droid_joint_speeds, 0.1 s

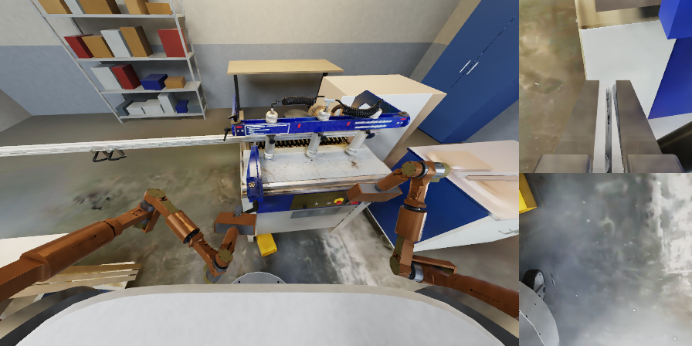R joints 117 -81 -63 -117 15 132 -3, 469 -454 34, 18 0 -98, 1 -100 0, 84. L joints 30 90 14 -110 2 113 -118, 449 85 -4, 82 -5 -57, -6 -100 0, 0. Base. Camera 121 2 626, 67 -1 -75, 0 -100 1

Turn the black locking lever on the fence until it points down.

[0.00, 0.00, 0.00, 0.00, 0.00, 0.00, 0.00, 0.00, 0.06, 0.01, 0.11, 0.15, 0.11, -0.08, -0.08, 1.00, 0.000, 0.000, 0.00]
